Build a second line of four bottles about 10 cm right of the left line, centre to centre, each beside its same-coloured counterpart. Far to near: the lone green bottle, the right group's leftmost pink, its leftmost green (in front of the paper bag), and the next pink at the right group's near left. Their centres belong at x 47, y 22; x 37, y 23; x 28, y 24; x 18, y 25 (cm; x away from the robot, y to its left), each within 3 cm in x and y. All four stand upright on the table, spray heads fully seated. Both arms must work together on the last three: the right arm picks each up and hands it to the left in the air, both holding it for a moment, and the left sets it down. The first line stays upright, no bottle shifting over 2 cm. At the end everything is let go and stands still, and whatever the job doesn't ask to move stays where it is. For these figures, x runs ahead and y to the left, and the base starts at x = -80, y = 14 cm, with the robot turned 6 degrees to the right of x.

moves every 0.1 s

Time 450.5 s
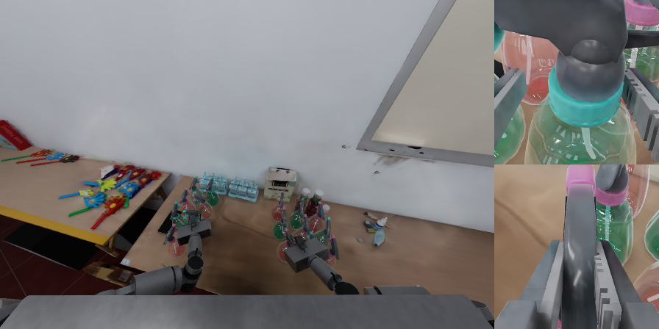C541 R544682330473558577594500533012e626629260 L425693364470537588595500533047e403636263 E500541

R500500500500500500489
R500500500500500500489
L502499494
L504499489
L504501486
L504501487
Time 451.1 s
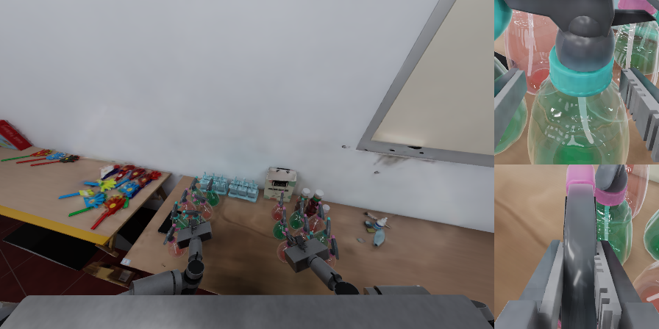C541 R544682330473558577594500533012e626629260 L427693360470538588594499533047e403637260 E500541

L504500488
R498491502 L507492489500502500500
R496483504 L511485489500504500500
R485477510500498500490 L520478493500510500500
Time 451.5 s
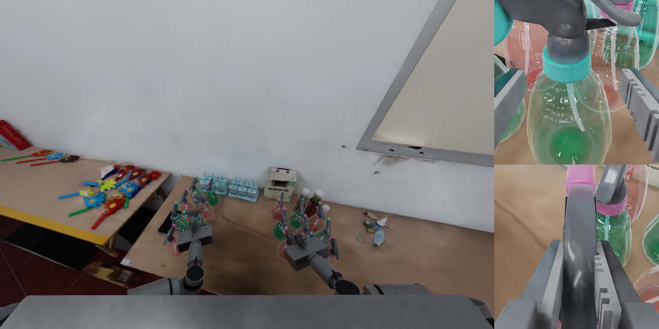C541 R542678331473558577594499534012e625628262 L431688356475537589596500527047e401639255 E500541

R476474516500496500490 L528473498500516500500
R473473518501496501490 L530471500500517499500
R473474518501496501490 L529473500500516500500
R473474518500496500490 L529473500500516500500e491502489
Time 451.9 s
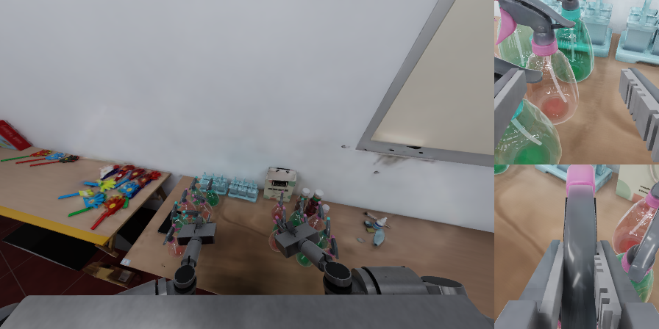C541 R531667339468558575592499539012e618626272 L444675356498537593600501502047e393640252 E500541

R472473519500496500490 L530472501500517499500e493502489
R472474519500497501490 L530471501500517499500
R472473519500497500490 L531472500500517499500
R471473518500496500490 L531472500500517499500e495499504
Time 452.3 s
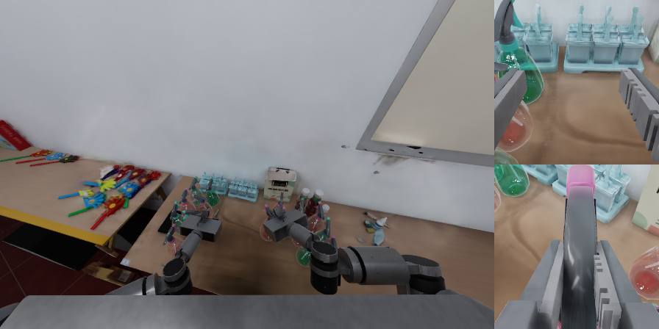C541 R519656347464558573590499544012e608621283 L457663356522537590597501476047e388640252 E500541

R472473518500496501490 L530472501500517500500e499499505
R472473519500496500490 L530471501499517499500
R472473519500496500490 L531470501500517499500
R472472519500496501490 L531470501500517499500e494492526
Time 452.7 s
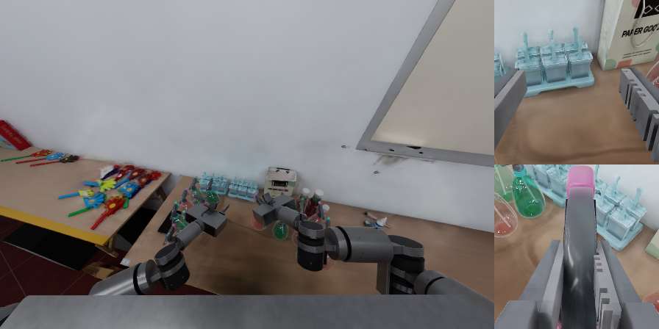C541 R507645356460558571587500549012e599614292 L471651356545537581587501452047e385638260 E500541

R471473518500496501490 L530470501500517500500e497490527
R471473518500496500490 L531470501500517499500
R472473518501496500490 L531470500500517499500
R478479513501497500490 L522475502500513500500
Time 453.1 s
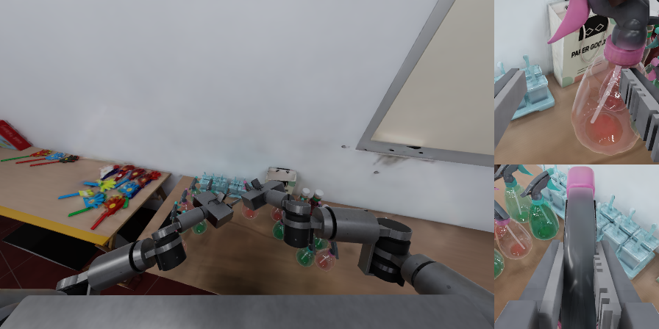C541 R496634363456558569584499554012e591605299 L484639356563537568573500432047e383632274 E500541

R483484510500498500490 L517482501500510500500e504491516
R492491505e491498500 L508492500500505500500e508501500
R498497501e497505497 L502498499
hold
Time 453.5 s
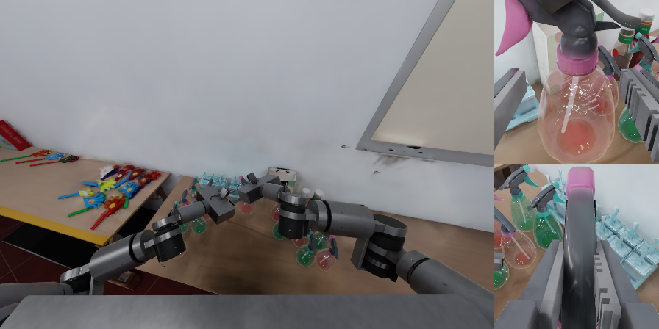C541 R493630366455557569584499555012e587602300 L487636356568537563568500427047e384630278 E500541

hold
hold
L505502504
L508504507
L508504507e518506492
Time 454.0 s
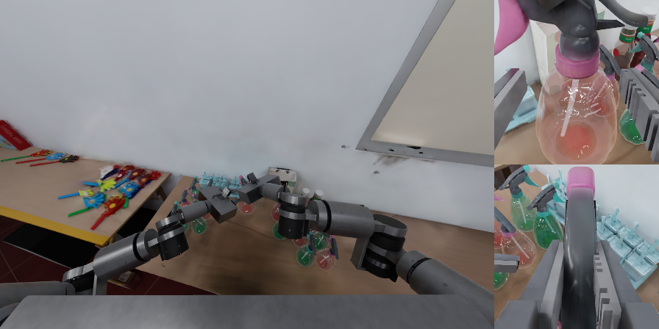C541 R493630366455557569583499555012e587602300 L489637358568537563568501427047e386630278 E500541

L507503506e520507489
L508504504
L507503505
L505502504
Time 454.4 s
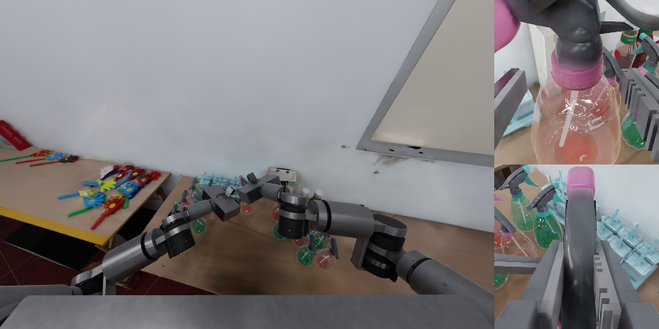C541 R493630366455557569583499555012e587602300 L492639360568537563568500427047e392631276 E500541

L504501503e511503494
L504502503e512503493
L505503502
L504502503
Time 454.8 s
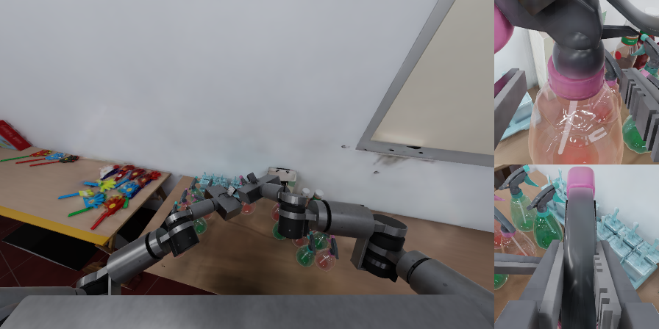C541 R493630366455557569583499555012e587602300 L493640361568537563568500427047e395632275 E500541

L504501503
L503501503
L503501502
L502501502
